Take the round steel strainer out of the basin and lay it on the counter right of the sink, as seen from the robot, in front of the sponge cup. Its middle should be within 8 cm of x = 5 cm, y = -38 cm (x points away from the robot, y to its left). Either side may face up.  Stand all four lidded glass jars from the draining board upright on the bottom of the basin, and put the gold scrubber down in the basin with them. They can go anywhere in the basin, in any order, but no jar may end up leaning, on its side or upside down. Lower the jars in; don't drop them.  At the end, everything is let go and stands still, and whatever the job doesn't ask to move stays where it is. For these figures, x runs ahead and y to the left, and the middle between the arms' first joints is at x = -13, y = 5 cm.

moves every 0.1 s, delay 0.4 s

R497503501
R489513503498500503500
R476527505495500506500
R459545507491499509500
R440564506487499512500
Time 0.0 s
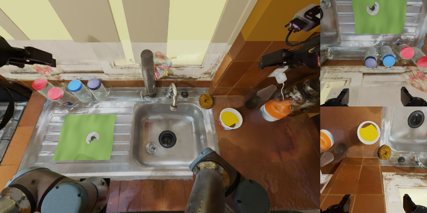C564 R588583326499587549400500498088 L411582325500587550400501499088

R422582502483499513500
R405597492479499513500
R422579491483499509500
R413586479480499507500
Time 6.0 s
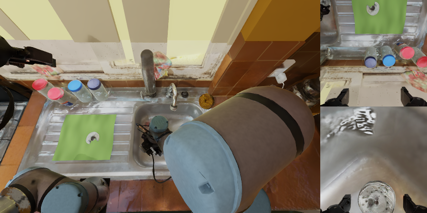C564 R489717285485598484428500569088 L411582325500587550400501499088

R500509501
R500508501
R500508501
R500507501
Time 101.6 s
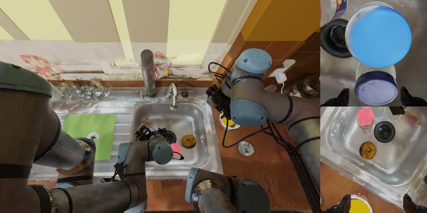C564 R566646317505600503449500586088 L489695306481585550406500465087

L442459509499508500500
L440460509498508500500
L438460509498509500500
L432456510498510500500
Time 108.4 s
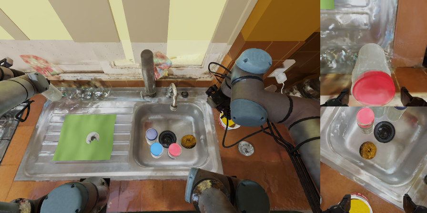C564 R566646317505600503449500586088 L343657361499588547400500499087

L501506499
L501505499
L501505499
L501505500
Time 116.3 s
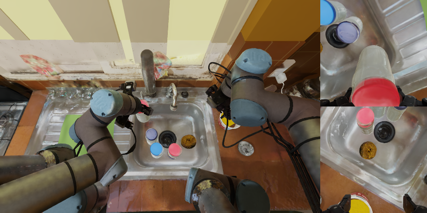C564 R566646317505600503449500586088 L483655326523588541412500548072

L517585500
L510578496
L505566495
L502549495
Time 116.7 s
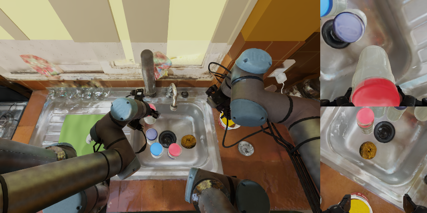C564 R566646317505600503449500586088 L491673329523588541412500548072

L500532496
L499519497
L499510498
L499505499
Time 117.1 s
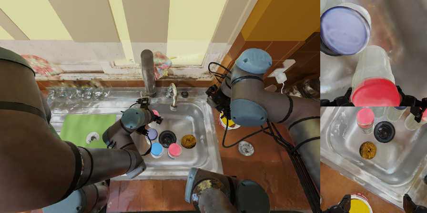C564 R566646317505600503449500586088 L494690329523588541413500548072

L500503500
hold
hold
hold
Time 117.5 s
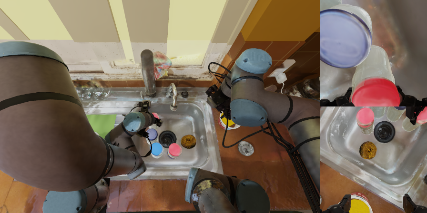C564 R566646317505600503449500586088 L494698328523588541413500548072

L500501501
L500501501
L500502500
L500502500
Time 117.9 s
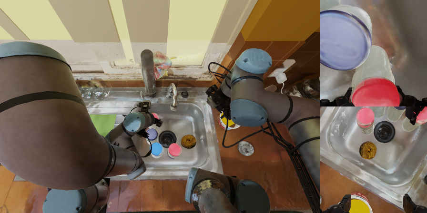C564 R566646317505600503449500586088 L494698328523588541413500548072

L500503500
L500503500
L500503500
L500503500
L500503500
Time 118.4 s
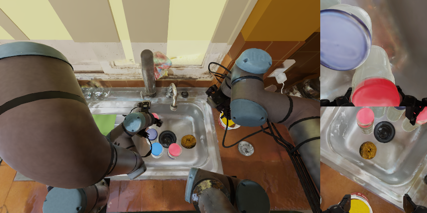C564 R566646317505600503449500586088 L494699328523588541412500548072

L500503500
L500503500
L500503500
L500503500
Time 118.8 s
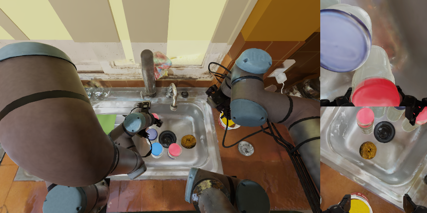C564 R566646317505600503449500586088 L494700328523588541412500548072

L500504500
L500503499
L500500500
L500500500
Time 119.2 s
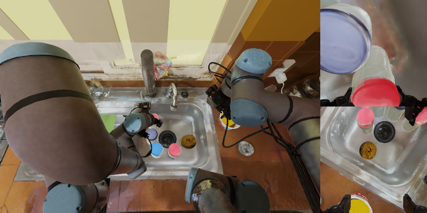C564 R566646317505600503449500586088 L494701328523588541412500548072

L499499500
L499498500
L499497499
L499497499
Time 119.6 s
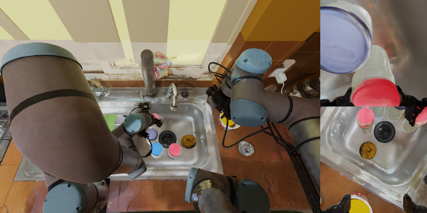C564 R566646317505600503449500586088 L494701328523588542412500548072

L500498500500500499516
L500500500500500499516
L500501500500500500516
L499501500500500500516
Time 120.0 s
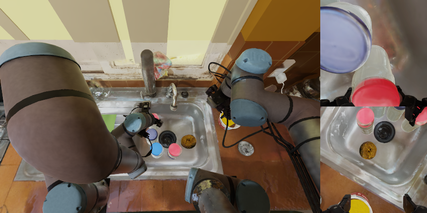C564 R566646317505600503449500586088 L494701328523588541412500548072

L499501499500500500516
hold
hold
hold
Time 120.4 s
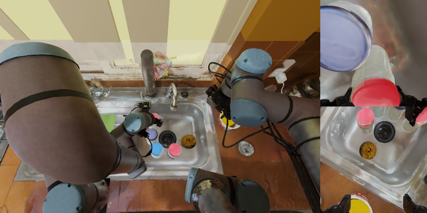C564 R566646317505600503449500586088 L494700328523588541412500548078

hold
hold
hold
hold
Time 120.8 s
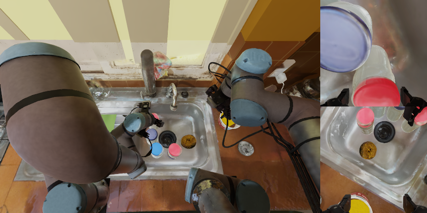C564 R566646317505600503449500586088 L494700328523588541412501548087

L500493500
L500486500
L497470499
L495457498
L480445493
L466437488
L450435483
L440435479
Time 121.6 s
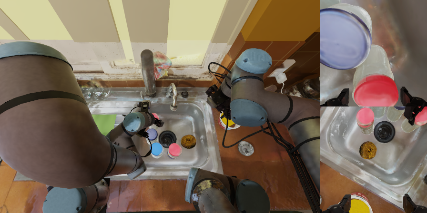C564 R566646317505600503449500586088 L494699328523588541412500548087

L451451482
L447453481
L445453480
L439448478
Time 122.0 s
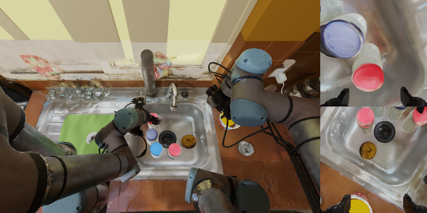C564 R566646317505600503449500586088 L487683326523588541412500548087

L433444476
L447457480
L445456479
L444454478
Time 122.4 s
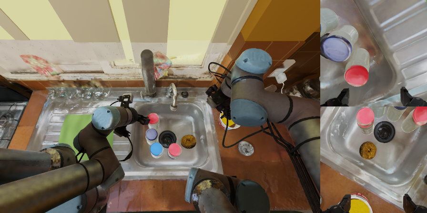C564 R566646317505600503449500586088 L474671321523588541412501548087

L445454479
L448454481
L462466485
L475477490
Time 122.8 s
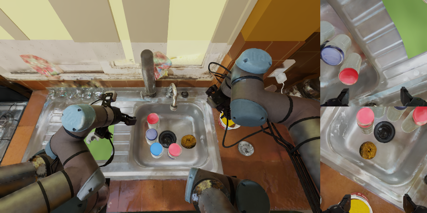C564 R566646317505600503449500586088 L462660317523588541412501548087

L486487494
L493493497
L497496499
L498497500
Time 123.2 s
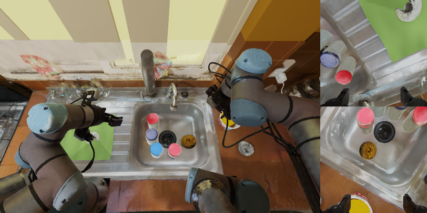C564 R566646317505600503449500586088 L448649312523588541412500548087

L499498500
hold
hold
hold
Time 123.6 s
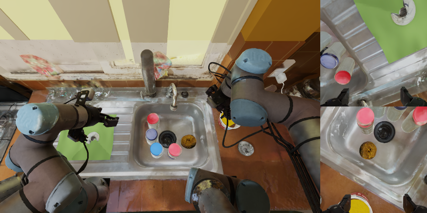C564 R566646317505600503449500586088 L446647311523588541412500548087

hold
hold
hold
hold
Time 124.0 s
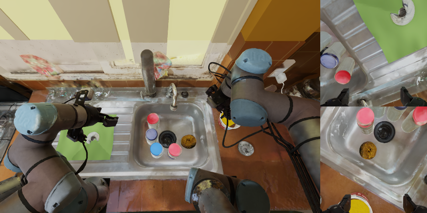C564 R566646317505600503449500586088 L446646311523588541412501548087

hold
hold
hold
hold
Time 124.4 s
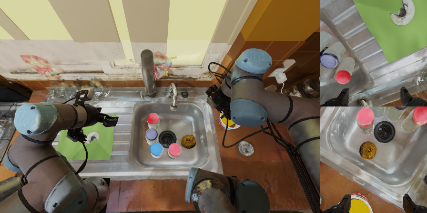C564 R566646317505600503449500586088 L446646311523588541412501548087

hold
hold
hold
hold
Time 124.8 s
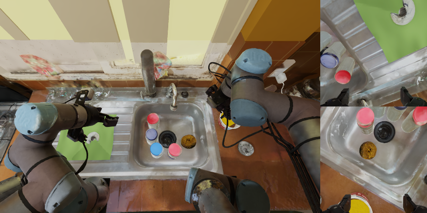C564 R566646317505600503449500586088 L446646311523588541412501548087

done
